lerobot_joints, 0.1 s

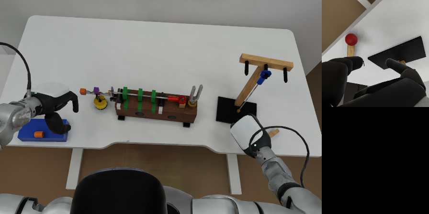R joints 12 -79 46 9 -55 14 -37, 275 -359 65, 44 -36 -82, 71 70 8, 39, tips -10 83 194, -12 140 197, -17 98 120, -37 101 116, -58 102 120. L joints -102 94 -122 -6 -15 -6 -22, 313 205 144, -7 -19 -98, 95 -30 -1, 46, tips -6 73 201, -4 134 205, 5 92 125, 26 97 121, 46 100 126. Camera -22 -13 868, 45 -7 -89, -5 -100 5
{"right_j1.pos": 12.1, "right_j2.pos": -79.0, "right_j3.pos": 46.3, "right_j4.pos": 8.7, "right_j5.pos": -54.8, "right_j6.pos": 13.6, "right_j7.pos": -36.5, "right_grip.pos": 41, "right_thumb_x.pos": -10.2, "right_thumb_y.pos": 82.8, "right_thumb_z.pos": 194.0, "right_index_x.pos": -12.4, "right_index_y.pos": 140.1, "right_index_z.pos": 196.8, "right_middle_x.pos": -16.9, "right_middle_y.pos": 97.9, "right_middle_z.pos": 120.3, "right_ring_x.pos": -37.5, "right_ring_y.pos": 101.0, "right_ring_z.pos": 116.2, "right_little_x.pos": -57.8, "right_little_y.pos": 102.5, "right_little_z.pos": 120.3, "left_j1.pos": -101.5, "left_j2.pos": 93.7, "left_j3.pos": -121.9, "left_j4.pos": -5.6, "left_j5.pos": -15.3, "left_j6.pos": -5.9, "left_j7.pos": -22.0, "left_grip.pos": 45, "left_thumb_x.pos": -5.6, "left_thumb_y.pos": 72.9, "left_thumb_z.pos": 201.1, "left_index_x.pos": -4.4, "left_index_y.pos": 133.6, "left_index_z.pos": 205.4, "left_middle_x.pos": 5.2, "left_middle_y.pos": 92.2, "left_middle_z.pos": 124.6, "left_ring_x.pos": 25.5, "left_ring_y.pos": 97.4, "left_ring_z.pos": 121.4, "left_little_x.pos": 45.6, "left_little_y.pos": 100.5, "left_little_z.pos": 125.8}

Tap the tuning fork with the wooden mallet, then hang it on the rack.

{"right_j1.pos": 9.1, "right_j2.pos": -79.6, "right_j3.pos": 46.1, "right_j4.pos": 14.0, "right_j5.pos": -48.8, "right_j6.pos": 5.2, "right_j7.pos": -31.4, "right_grip.pos": 41, "right_thumb_x.pos": -10.2, "right_thumb_y.pos": 83.5, "right_thumb_z.pos": 193.8, "right_index_x.pos": -12.3, "right_index_y.pos": 139.3, "right_index_z.pos": 196.6, "right_middle_x.pos": -16.9, "right_middle_y.pos": 97.9, "right_middle_z.pos": 120.3, "right_ring_x.pos": -37.5, "right_ring_y.pos": 101.0, "right_ring_z.pos": 116.2, "right_little_x.pos": -57.8, "right_little_y.pos": 102.5, "right_little_z.pos": 120.3, "left_j1.pos": -101.5, "left_j2.pos": 93.7, "left_j3.pos": -121.9, "left_j4.pos": -5.6, "left_j5.pos": -15.3, "left_j6.pos": -5.9, "left_j7.pos": -22.0, "left_grip.pos": 49, "left_thumb_x.pos": -5.6, "left_thumb_y.pos": 73.0, "left_thumb_z.pos": 201.1, "left_index_x.pos": -4.5, "left_index_y.pos": 133.3, "left_index_z.pos": 205.3, "left_middle_x.pos": 5.2, "left_middle_y.pos": 92.2, "left_middle_z.pos": 124.6, "left_ring_x.pos": 25.5, "left_ring_y.pos": 97.4, "left_ring_z.pos": 121.4, "left_little_x.pos": 45.6, "left_little_y.pos": 100.5, "left_little_z.pos": 125.8}
